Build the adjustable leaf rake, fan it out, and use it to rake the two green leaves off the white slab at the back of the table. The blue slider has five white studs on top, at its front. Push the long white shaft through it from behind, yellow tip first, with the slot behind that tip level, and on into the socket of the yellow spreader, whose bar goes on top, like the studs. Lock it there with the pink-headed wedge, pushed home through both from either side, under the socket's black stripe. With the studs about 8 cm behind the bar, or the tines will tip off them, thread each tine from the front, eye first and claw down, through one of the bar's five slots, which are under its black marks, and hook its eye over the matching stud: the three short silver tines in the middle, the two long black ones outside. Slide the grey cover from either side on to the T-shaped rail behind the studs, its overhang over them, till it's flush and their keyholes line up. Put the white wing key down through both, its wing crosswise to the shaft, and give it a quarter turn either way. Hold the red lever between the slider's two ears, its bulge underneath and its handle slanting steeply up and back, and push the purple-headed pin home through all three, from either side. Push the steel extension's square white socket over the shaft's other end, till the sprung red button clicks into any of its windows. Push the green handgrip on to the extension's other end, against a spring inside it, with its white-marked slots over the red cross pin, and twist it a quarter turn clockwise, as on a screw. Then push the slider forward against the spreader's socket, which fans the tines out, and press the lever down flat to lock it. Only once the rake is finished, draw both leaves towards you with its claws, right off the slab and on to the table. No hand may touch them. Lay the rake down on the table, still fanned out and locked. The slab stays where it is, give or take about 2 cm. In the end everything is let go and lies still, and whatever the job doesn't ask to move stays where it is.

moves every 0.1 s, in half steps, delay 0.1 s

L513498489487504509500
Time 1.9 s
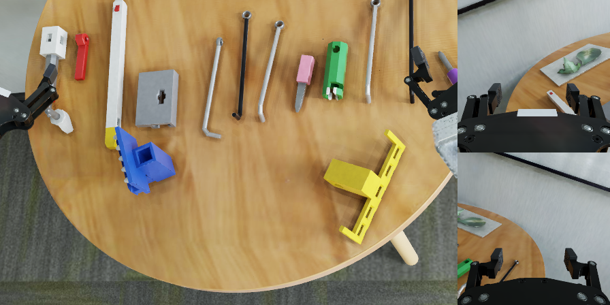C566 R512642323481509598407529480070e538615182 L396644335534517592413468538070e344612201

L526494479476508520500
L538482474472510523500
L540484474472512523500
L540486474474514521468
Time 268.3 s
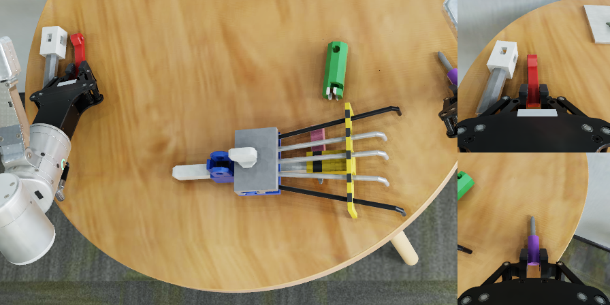C566 R514675323476573564407501464012e551580217 L396676345495551586400501493012e357602232

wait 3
R496470496 L500464500
R493438493 L500430500
R478432480503504506490 L504430502500508504490
R464448463503508512490 L510456497499514510490
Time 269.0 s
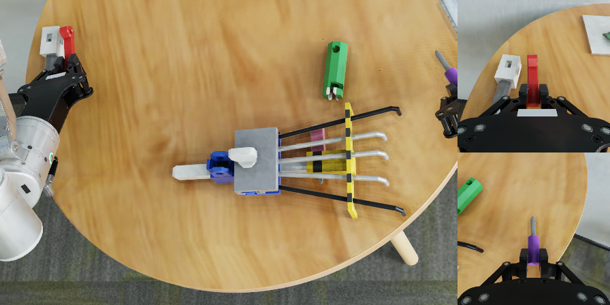C566 R512667321476573564406500466012e554578215 L396667345495551586400500494012e353599233

R457468450501508512490 L507474493499514512490
R457474448501508512490 L509480493499516514490
R453476448501508514490 L507486493498520516490
R450478445502508516490 L511488493496520517490
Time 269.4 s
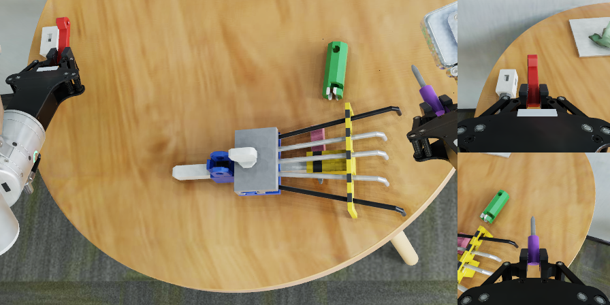C566 R503661311474570566405491472012e559576208 L398663344500552585401490506011e349595233

R470486465501504510490 L506490495499512510490
R467490467501506510490 L508490495499514510490
R458486464501510514490 L507492491497518514490
R441488450500510518490 L509486493500520516490
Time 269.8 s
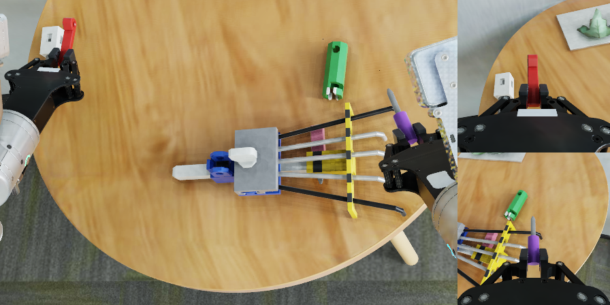C566 R495658304471567569404483477012e561577204 L399661343504554584403481517011e346592234

R441492454500510520490e502524478 L511488491500520516490
R435496456500510522490e496530480 L511490491500520518490
R438500458500512522490 L509488491500520516490
R432500459500510522490 L511488491500522516490
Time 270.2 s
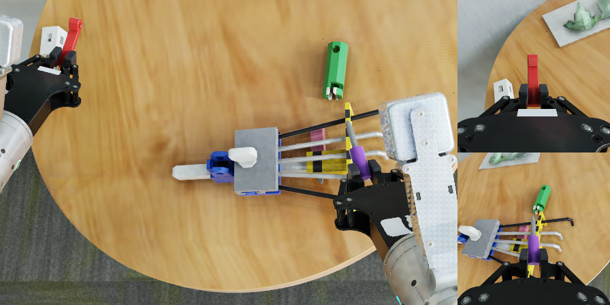C566 R484657296468562572406470484012e560582201 L402659341510555583410470531011e343588234

R428502459498510522490 L507488491500522516490
R428502461498510522490 L509488491500520516490
R453502475499506514490 L504492496499512510490
R455502474499506514490 L508494495501512510490
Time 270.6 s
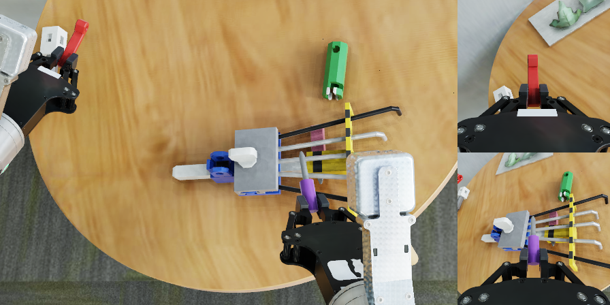C566 R471657289464557574410457490012e557588200 L403657339515557581418462542011e341584235

R447500471500510520490 L507492493501518514490e492492497
R428502459498508524490 L509492489500522516490
R455504472497504514490 L504492496501512508490
R455504472497504514490 L506494495501512508490
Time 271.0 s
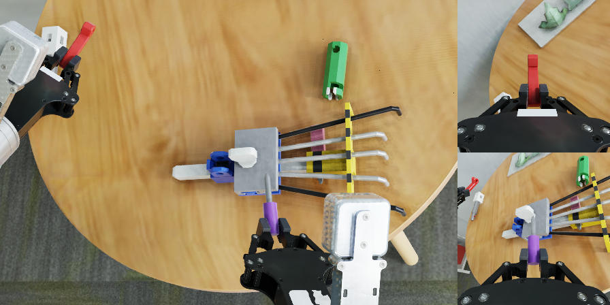C566 R461658284462553576416446495012e554594200 L404655338519558579426455550011e339582235

R445502471500508520490 L509494491501518514490
R428504461498508524490e466552485 L507492491502520516490
R455506472497504514490e477536486 L505494493501512510490
R465518491497506512490 L507494491503518512490
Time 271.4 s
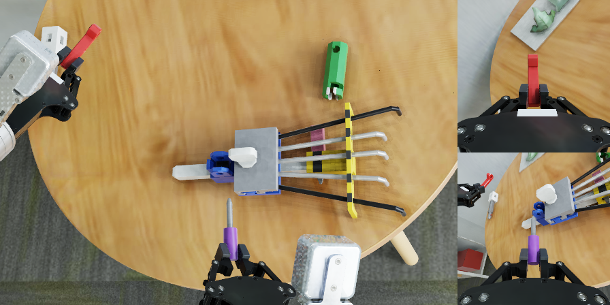C566 R451658278459548577424435499012e549601199 L406654337522559578436448557011e338579236

R459524508498508516490 L513492489504528518490
R466538525497504512490 L509492489504526520490
R491546547 L509492491504522518490
R508544558 L509496489503520514490
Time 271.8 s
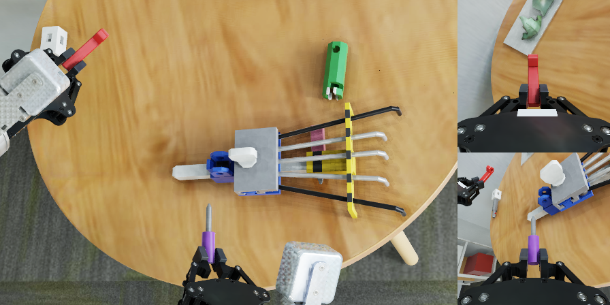C566 R446665283458546578429430503012e543606200 L409653335529560575455440566011e337576236

R504524538 L503496494503512508490
R502506518 L505496491503518512490
R498498504 L513494489506530518490
R498496502 L513492487508532519490
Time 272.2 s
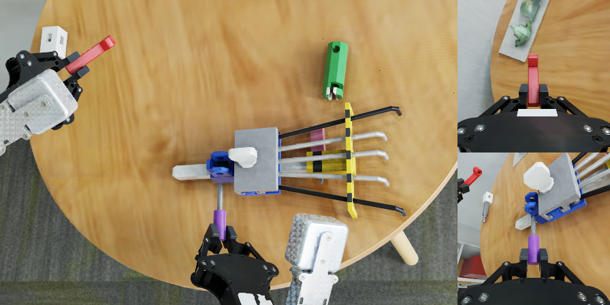C566 R446668287458546578428430503012e541607201 L411651333534561572471434569011e336573237

R498496502 L513494487508532521490
R500498502 L515498484508532521490
R500498502 L513496487508532519490
R498496502 L513498487510532517490
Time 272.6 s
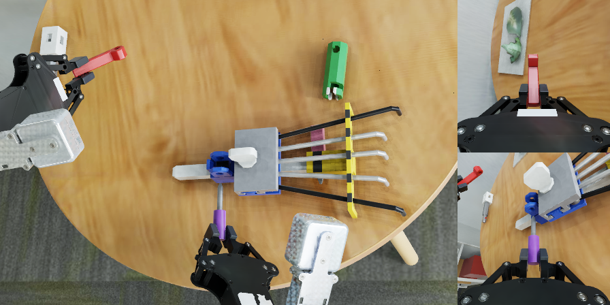C566 R446668287458546578428430503012e541607201 L414650331541562567497428569011e336569238

R500498502 L511496489512532519490
R500498502 L503502492505518512490
R500498502 L505500493505516510490
R500498502 L509500489507522511490
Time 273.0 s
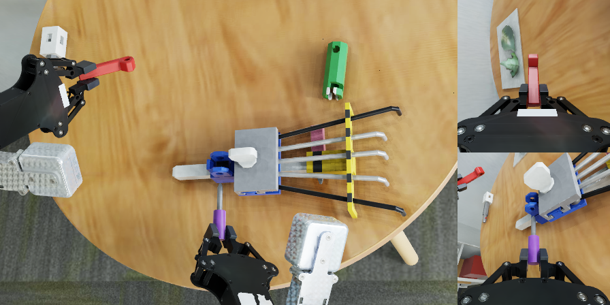C566 R446668287458546578428430503012e541607201 L415650329546562563515424563011e336567238

R500498502 L509500489507522511490e498500498
R500498502 L509500491507522511490e498500498
L509498491509522511490
L505498491509520509490
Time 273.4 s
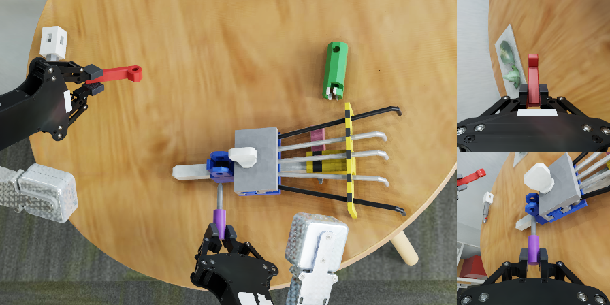C566 R446668287458546578428430503012e541607201 L418649327551562559532422554011e336566239

L503500494505510506490
hold
hold
hold
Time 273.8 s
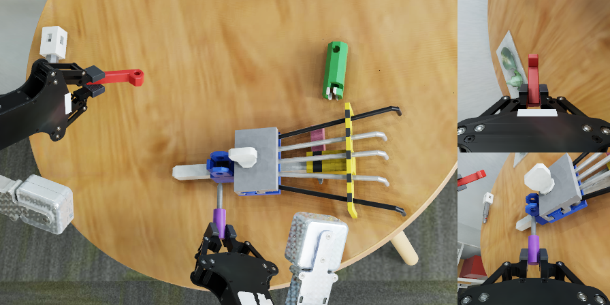C566 R446668287458546578428430503012e541607201 L418649327552562558535422551011e336565239

hold
L505500493505514506490
L511498489511528513490
L513496491516532515490
L515496490516532515490
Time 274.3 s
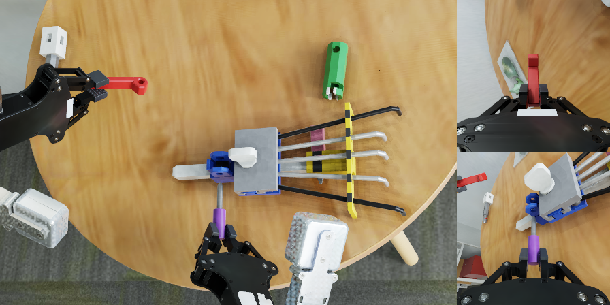C566 R446668287458546578428430503012e541607201 L420649325557562554549422539011e336564240

L515496488515532513490
L515496488517532512490
L513496489517532512490
L515496488517532510490
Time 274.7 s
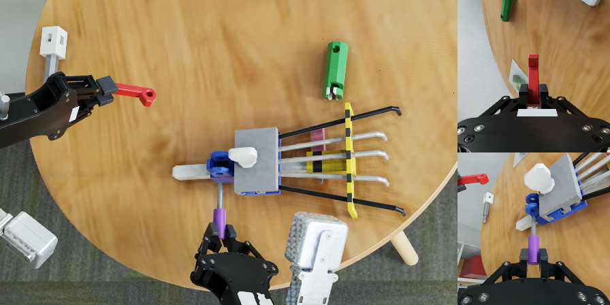C566 R446668287458546578428430503012e541607201 L423648322563562547563424516011e338562241

L515496490519532510490
L515498488519532510490
L515498486519530510490
L513498489519530510490
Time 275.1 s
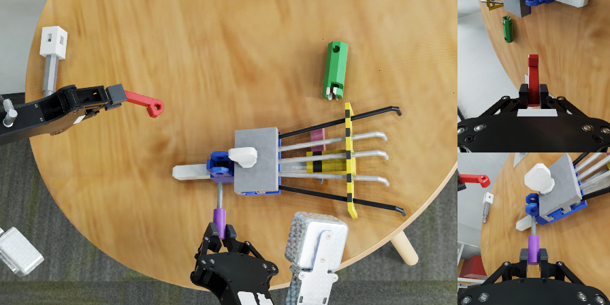C566 R446668287458546578428430503012e541607201 L426647320568560541569428490011e339561243

L515498486519532508490
L515500488521532508490e507504505
L513502489521530508490e507506505
L515502486520530504490
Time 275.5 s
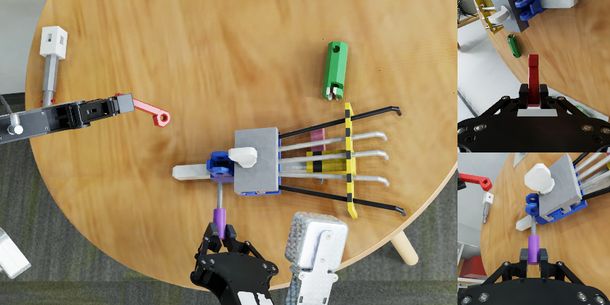C566 R446668287458546578428430503012e541607201 L429647317573559534568436463011e341560244

L515502486520530504490
L513506489521530506490
L515504488523530506490
L515504488522530504490
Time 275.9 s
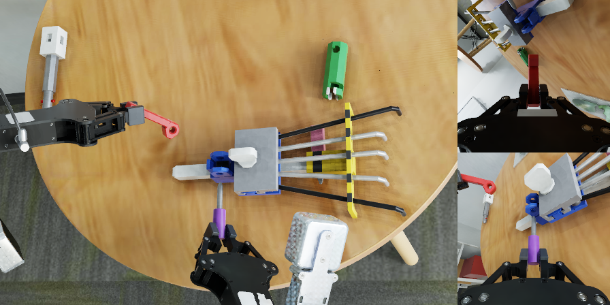C566 R446668287458546578428430503012e541607201 L432647314578557526559447439011e343561246

L513506489522530504490
L513508489524528504490
L513510487524528502490
L515512484522530500490
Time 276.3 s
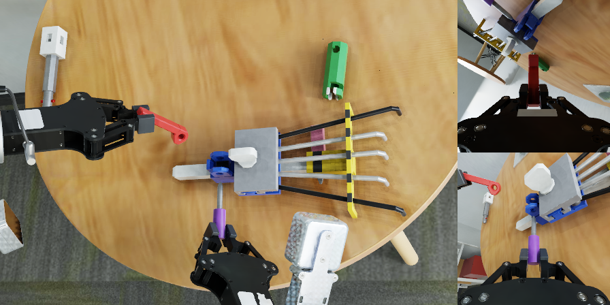C566 R446668287458546578428430503012e541607201 L435648312582554519545461420011e347561248

L513514487524530502490
L513514487524528502490
L513514487524528500490
L513514487524528498490
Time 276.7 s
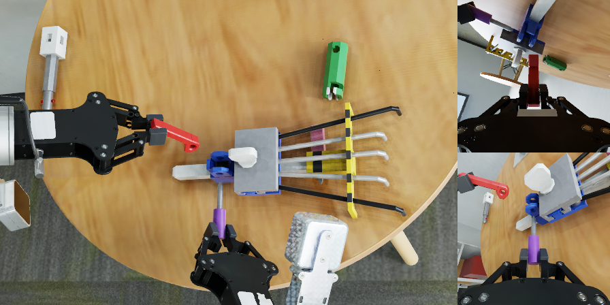C566 R446668287458546578428430503012e541607201 L438650309585552511526477406011e350563249

L511514487522524498490
L511512489520522498490
L509510491516518498490
L509510491516516498490e508522499
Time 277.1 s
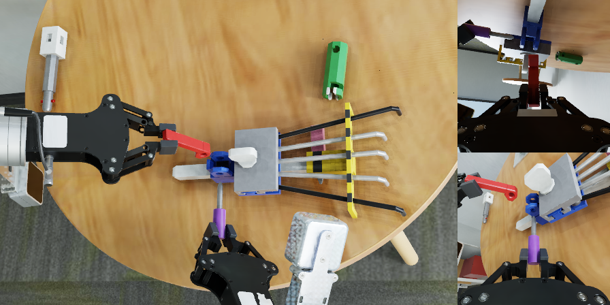C566 R446668287458546578428430503012e541607201 L441651307587549504510491401011e354566250

L509510489518518498490e508524499
L509506491516516494490
L506504497508510497490
L502504498
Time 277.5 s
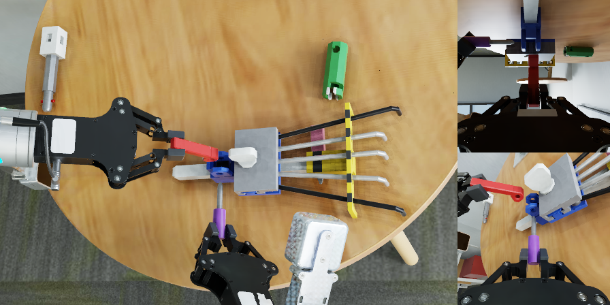C566 R446668287458546578428430503012e541607201 L442653306588547500499501400011e355569250

hold
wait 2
R498498504 L502502498
R499498508502502502490 L502504498498498500490
R499498506 L502504498
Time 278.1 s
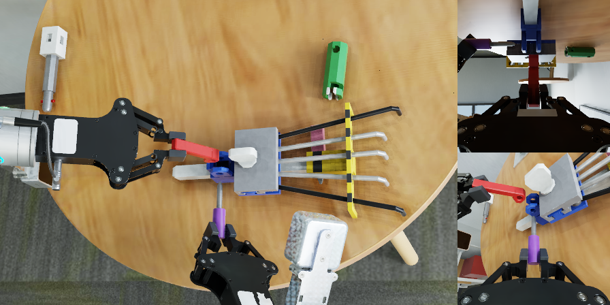C566 R446668288458545579429430502012e540607201 L442653306588547500499501400011e356570251

R500502502 L500504498496498500490
L500510500
L500514500
L502510500
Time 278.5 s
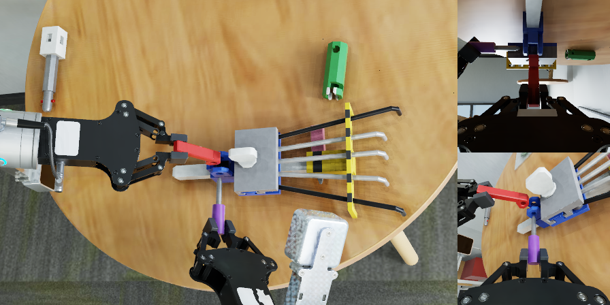C566 R446668289458545579429430502012e540608202 L442654305588548500500500400011e356570251

L502510500
L502512500
L502512500
L502512500
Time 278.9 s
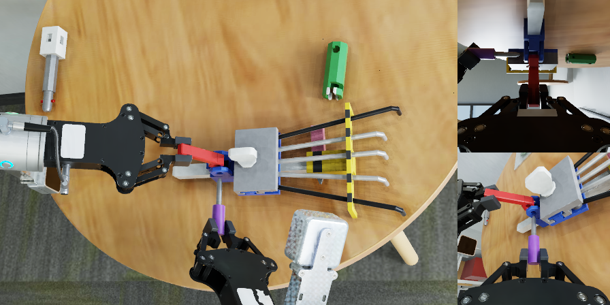C566 R446668289458545579429430503012e540608202 L442656305588548500500500400011e357572251

L502512500
L502510500
L500504500
hold
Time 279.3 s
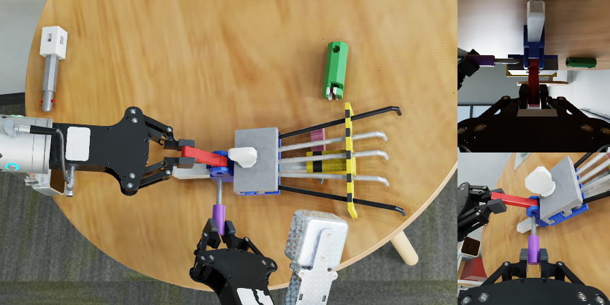C566 R446668289458545579429430503012e540608202 L442658305588548500500500400011e358573251

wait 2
R500500502
R498500504498502500490
R499500510
R499500514
R501498514
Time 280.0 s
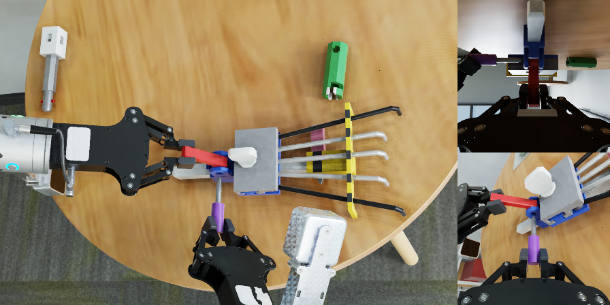C566 R446668290459545579429430504012e539608202 L442658305588547500500500400011e358573251

R501498512
R501498514
R501500514
R502500516
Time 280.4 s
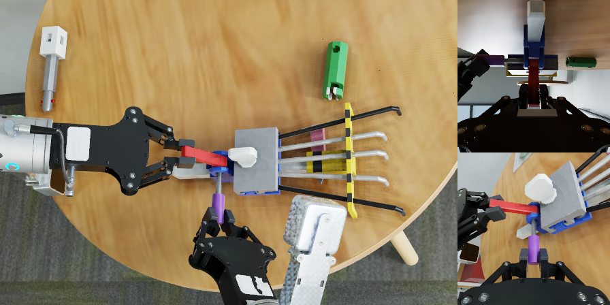C566 R446668292459545579429429504012e539608203 L442658305588547500500500400011e358573251

R502500516
R501500514
R501502514
R502502516
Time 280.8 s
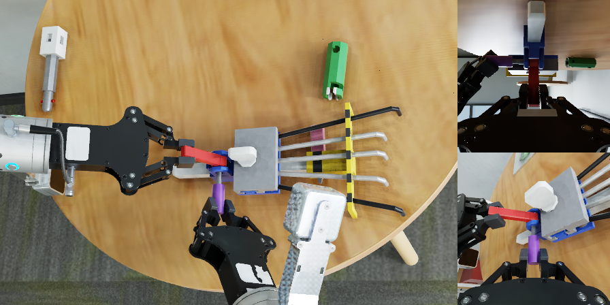C566 R446668295459545579429429504012e538608204 L442658306588548500500500400011e358573251

R501502514
R501502514
R501502514
R501502514
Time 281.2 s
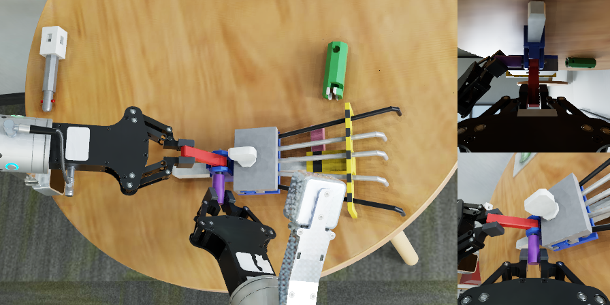C566 R446668298459545579429429504012e537608205 L442658306588548500500500400011e358573251

R501502508
R502502504
R504500504 L504500498
R504500504 L504500498
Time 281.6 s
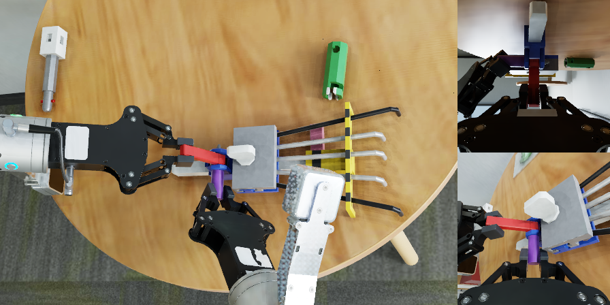C566 R446668298459545579429429503012e537608206 L442658306588548500500500400011e358573251

R504502504 L504500498
R504502502 L504500498
R504502502 L504500498
R504500502 L504500498
R504500502 L504500498
R504500502500500498514 L502500496500502500514
R504500502500500498506 L502500496500502500510
L500500498500500500508
L494500505
